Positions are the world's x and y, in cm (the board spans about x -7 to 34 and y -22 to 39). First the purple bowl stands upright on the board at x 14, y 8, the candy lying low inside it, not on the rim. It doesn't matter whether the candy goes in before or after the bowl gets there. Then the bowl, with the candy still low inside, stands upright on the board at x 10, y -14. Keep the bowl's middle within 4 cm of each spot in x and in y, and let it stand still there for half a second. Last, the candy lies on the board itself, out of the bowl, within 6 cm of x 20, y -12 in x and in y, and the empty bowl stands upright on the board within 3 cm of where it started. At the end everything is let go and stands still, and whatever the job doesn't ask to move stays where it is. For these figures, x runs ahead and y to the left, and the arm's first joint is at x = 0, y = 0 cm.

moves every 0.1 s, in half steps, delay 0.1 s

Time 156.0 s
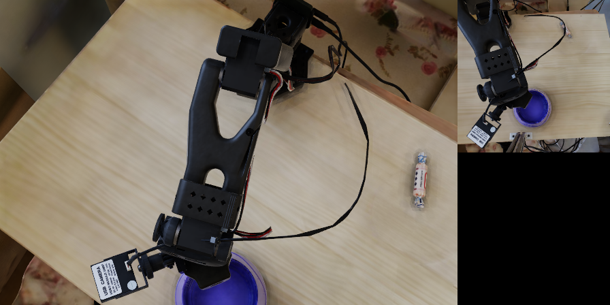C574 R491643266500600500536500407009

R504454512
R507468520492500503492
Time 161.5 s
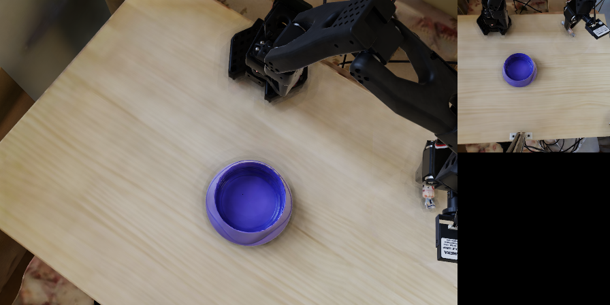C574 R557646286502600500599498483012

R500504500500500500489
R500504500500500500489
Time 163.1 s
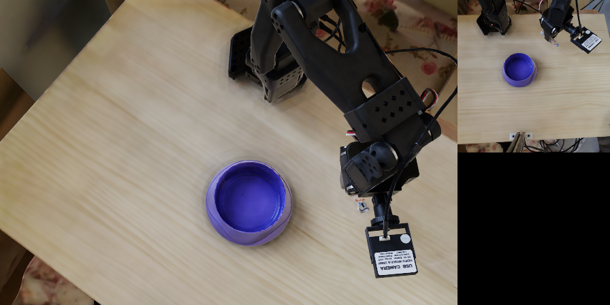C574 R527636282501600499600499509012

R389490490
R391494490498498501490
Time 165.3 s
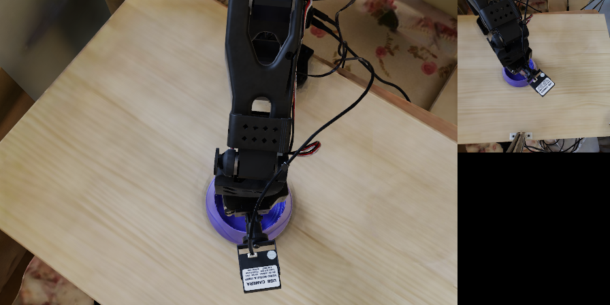C574 R502645279500600498599500511018

R500504503
R501504504
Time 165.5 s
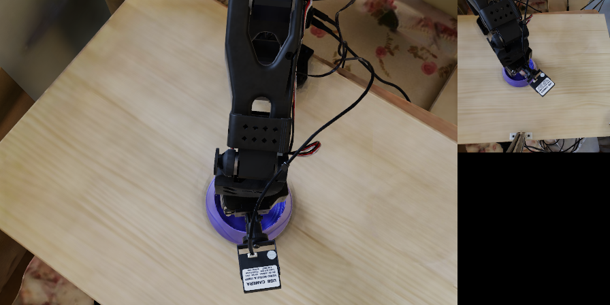C574 R502645279500600498599500511025

R501502504
hold
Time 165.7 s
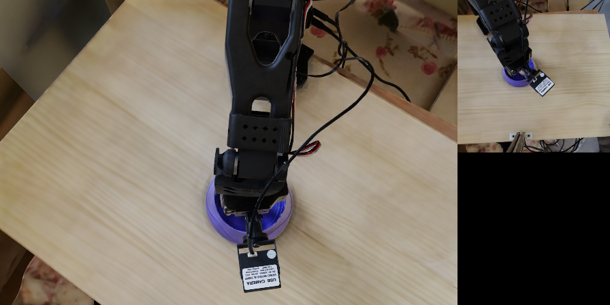C574 R502645280500600498599500511025

R503490500500498500500
R504478502
R504456499
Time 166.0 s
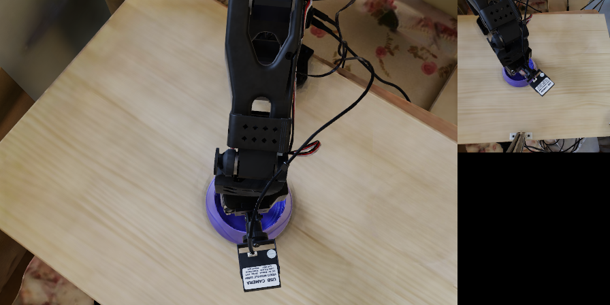C574 R502644281500600501599500511025

R502438493
R500460490
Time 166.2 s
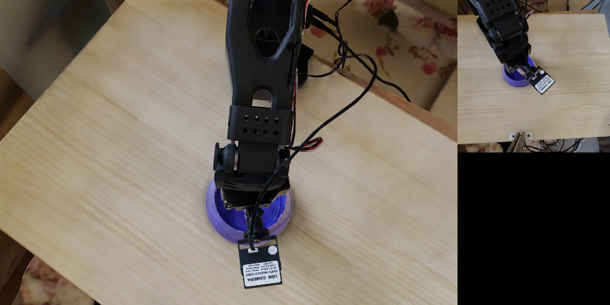C574 R502638281500600501599500511025

R500486493
R502494499
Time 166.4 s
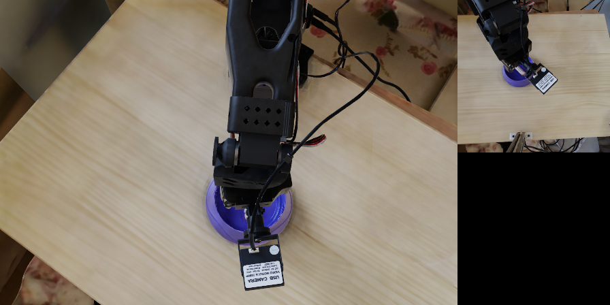C574 R502637280500600500599500511025

R502494496
R503494498
R503494498
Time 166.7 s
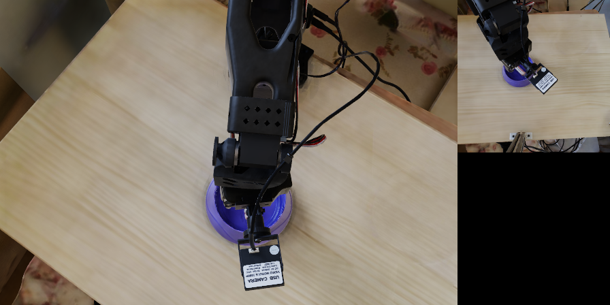C574 R502637280500600500599500511025

R500494497
hold
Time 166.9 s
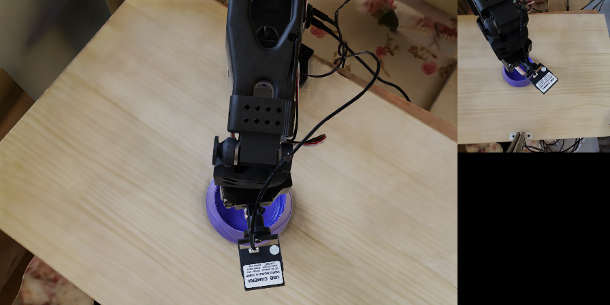C574 R502637280500600500599500511025

hold
hold
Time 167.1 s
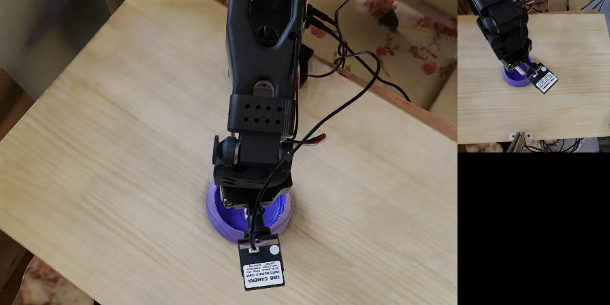C574 R502636280500600499599500511025

hold
R480496503500512500505
R459492505500528500505
R448496506500534500500
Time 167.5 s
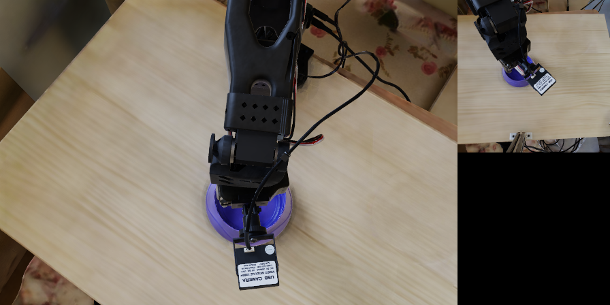C574 R499636280500600499600500503028

R449502505500532500500
R471518504502518499500
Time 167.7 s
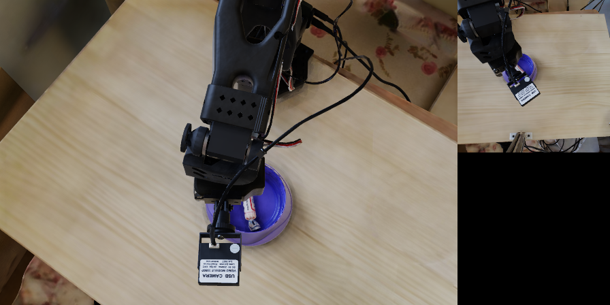C574 R493635281499600497600501491029

R491532504502506499500
R498540504
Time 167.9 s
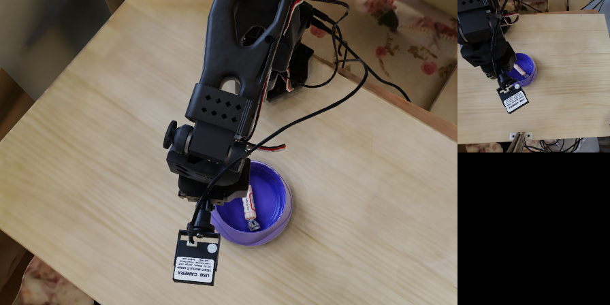C574 R492636280499600497599501489029

R499544506
R499534506506500498500
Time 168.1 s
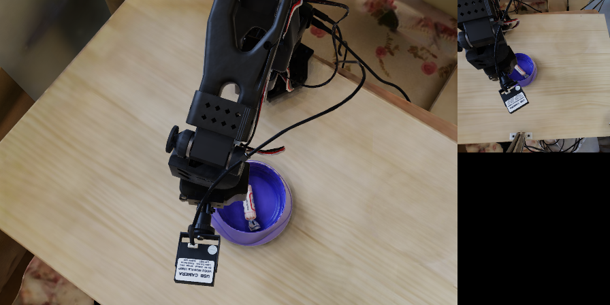C574 R492641280499600497599501489029

R500524507
R500516507504500499471
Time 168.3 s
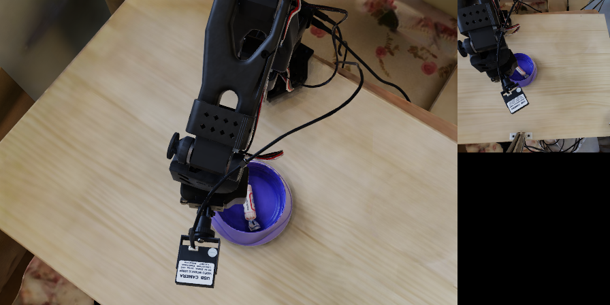C574 R492643280499600497599501489029

R499510506504500499471
R499506506502500499483
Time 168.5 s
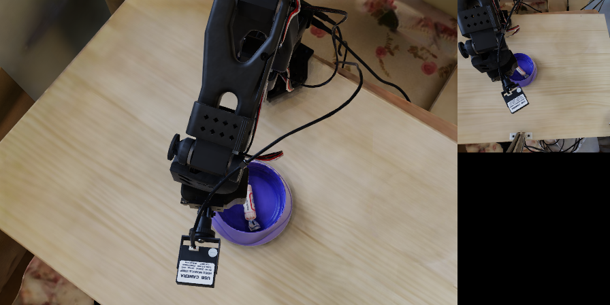C574 R492643280499600498599501489008

R499506506503500498493
R501506504503500498493
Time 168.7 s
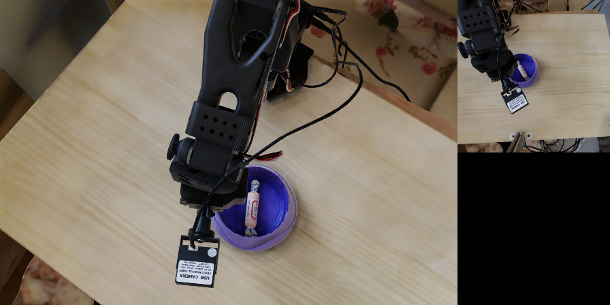C574 R492643280499600498599501489008

R501506504502500499493
R498506504
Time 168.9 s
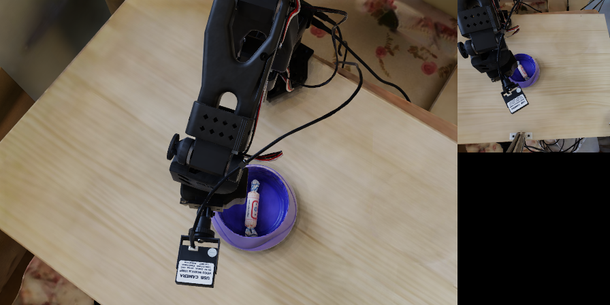C574 R492643280499600498599501489007

R501506504
R501506504
R500504503
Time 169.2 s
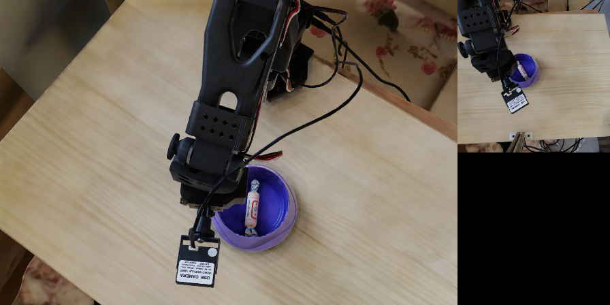C574 R492643280499600497599501489007

R501504504
R501504504
R500504503
R501504504
R500476503
R501448504
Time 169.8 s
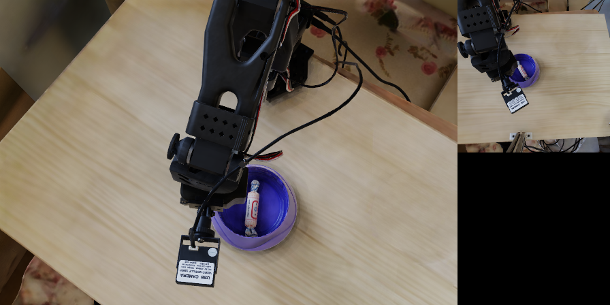C574 R492643281500600500599500489007

R489456515500512500493
R477474519491522504493
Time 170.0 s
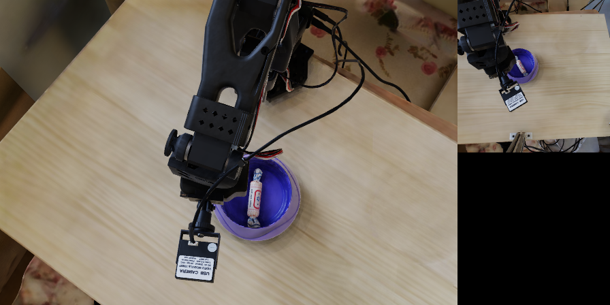C574 R492638283500600501599500486007

R461486558497548502493
R448486588500570503493
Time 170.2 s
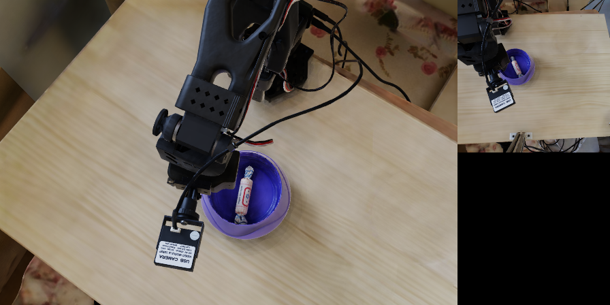C574 R487637288499600500596501471007

R444490600500586503493
R444492600498594504493
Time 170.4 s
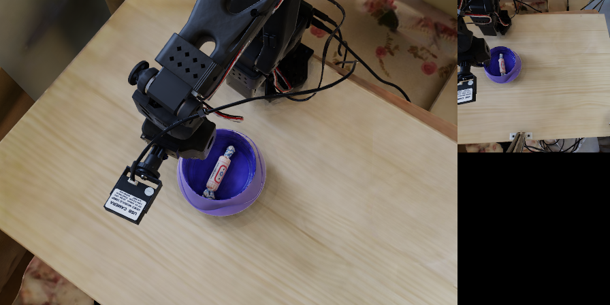C574 R481637300499600501581501442007

R447496603500594503493
R448498605500594503493
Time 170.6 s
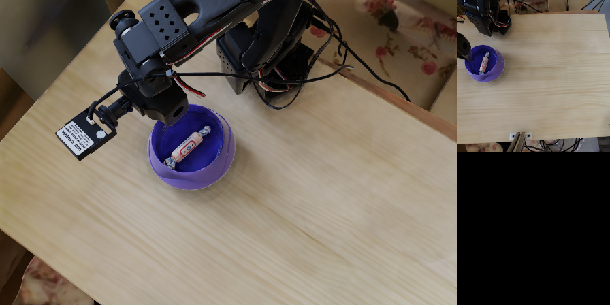C574 R477637308499600501563502422007

R448502602501586504493
R447504601499576506493
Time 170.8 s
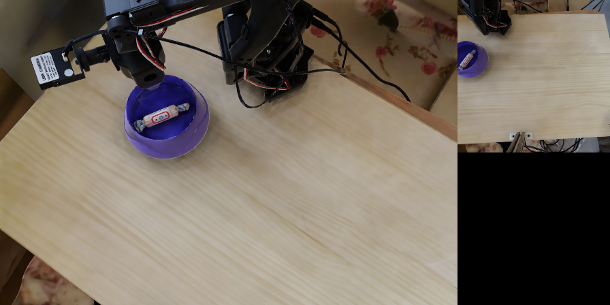C574 R473638320502600502532501405007

R460502574502550506493
R471500546502526506493
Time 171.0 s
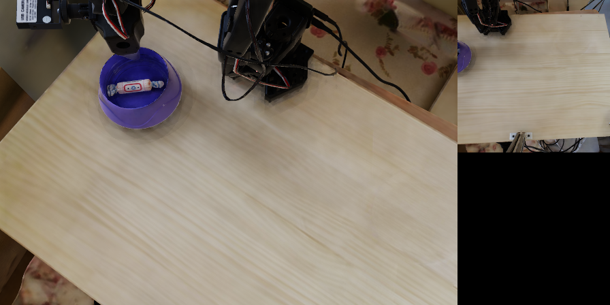C574 R468639331503600502503501400007

R481510521502510506493
R488522507
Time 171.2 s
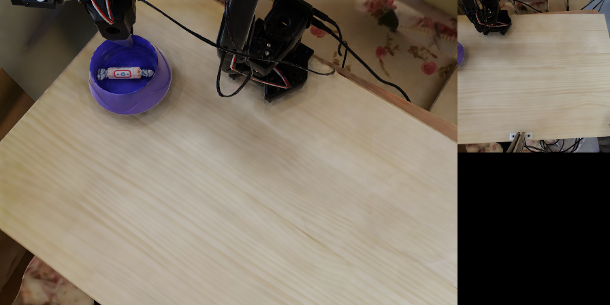C574 R466640334501600502499502400007

R496520501
R499514498
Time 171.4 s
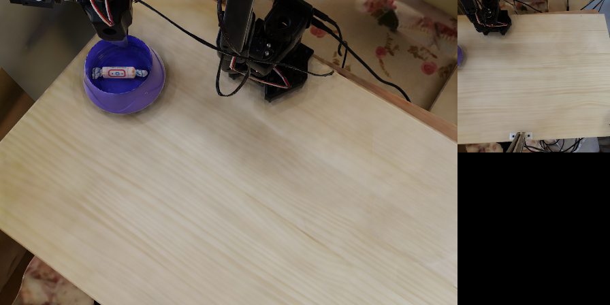C574 R465643334500600502499502400007

R496504501
hold
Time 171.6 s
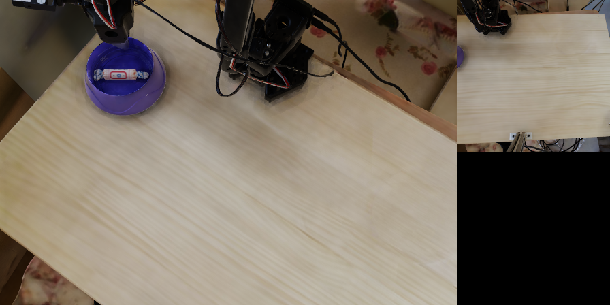C574 R465643334499600502499502400007

hold
hold
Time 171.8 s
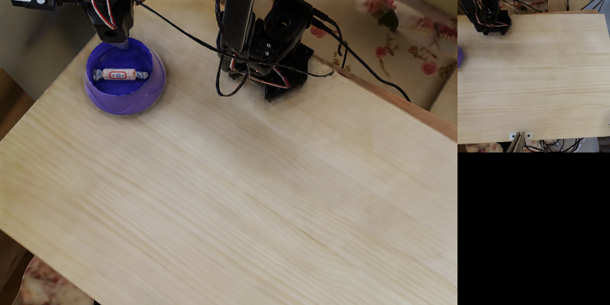C574 R465643334499600502499502400007

R499502498500500500523
R499502498500500500523
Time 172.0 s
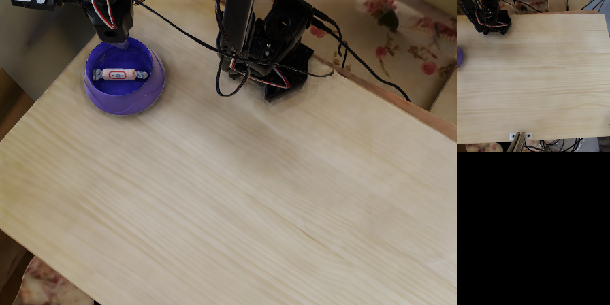C574 R465644334498600503499502400011

R502500499499500498518
R497496500501500502505
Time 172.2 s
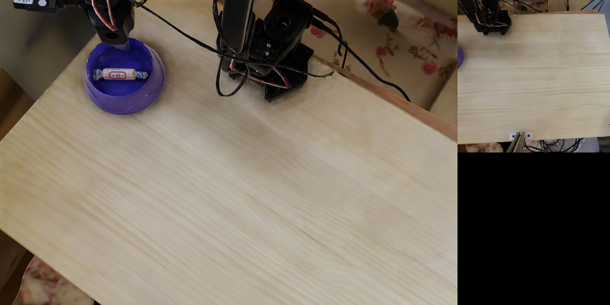C574 R465644334500600502499502400028

R497496500
R497496500
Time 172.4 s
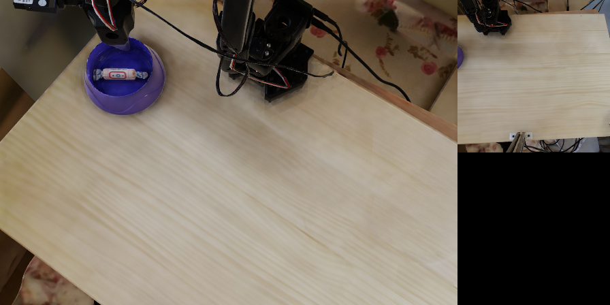C574 R465644334500600502499502400029

hold
R499490496500496500500
R500480490500494500500
R498458494
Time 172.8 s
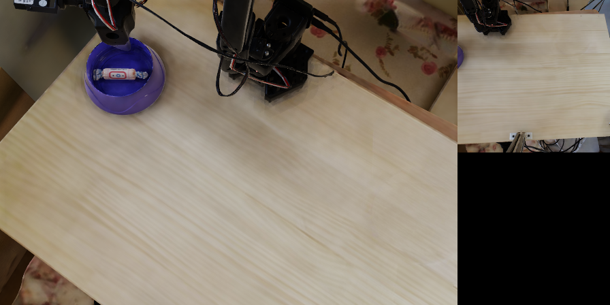C574 R466643334501600502499502400029

R495442496
R492458476
